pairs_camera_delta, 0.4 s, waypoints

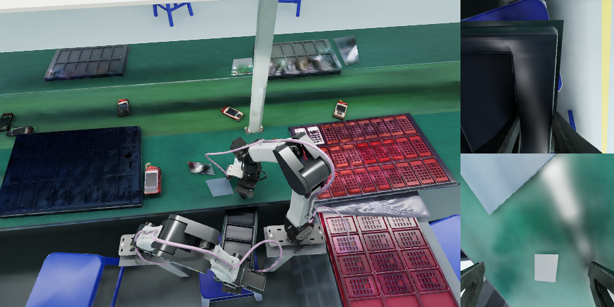R 70 138 995, -5 62 78, 34 -73 60, 90. L 12 466 910, 1 52 85, -14 85 -52, 26. Camera 938, -1 -53 -85

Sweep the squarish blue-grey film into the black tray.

R: position x=+0 y=+17 z=-9 rotation rx=-2.2 ry=-0.3 rz=-1.6 | L: position x=+0 y=+0 z=+0 rotation rx=-0.1 ry=+0.0 rz=+0.0 grip=-26
